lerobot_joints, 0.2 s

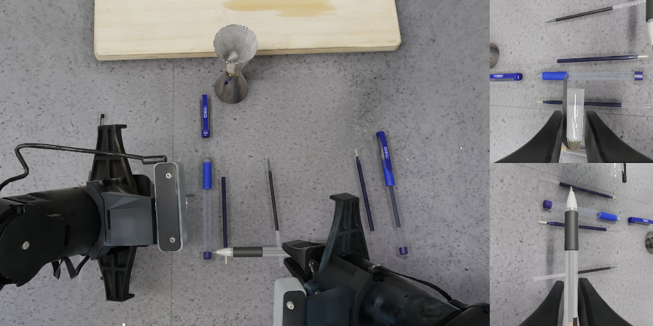R joints 34 71 -45 14 28 -74, 259 -85 78, 47 44 -76, 85 1 53, 10. L joints -29 89 -63 -26 40 79, 314 54 74, 32 -47 -82, -94 -5 -34, 14. Camera 154 5 718, 30 -6 -95, -2 -100 6
{"right_j1.pos": 33.7, "right_j2.pos": 71.1, "right_j3.pos": -44.8, "right_j4.pos": 13.6, "right_j5.pos": 27.8, "right_j6.pos": -74.0, "right_grip.pos": 10, "left_j1.pos": -28.8, "left_j2.pos": 89.1, "left_j3.pos": -63.5, "left_j4.pos": -26.2, "left_j5.pos": 39.8, "left_j6.pos": 79.4, "left_grip.pos": 14}

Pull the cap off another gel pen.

{"right_j1.pos": 38.2, "right_j2.pos": 64.6, "right_j3.pos": -32.6, "right_j4.pos": -3.5, "right_j5.pos": 7.9, "right_j6.pos": -60.8, "right_grip.pos": 0, "left_j1.pos": -28.9, "left_j2.pos": 92.4, "left_j3.pos": -68.5, "left_j4.pos": -24.8, "left_j5.pos": 39.4, "left_j6.pos": 66.8, "left_grip.pos": 0}
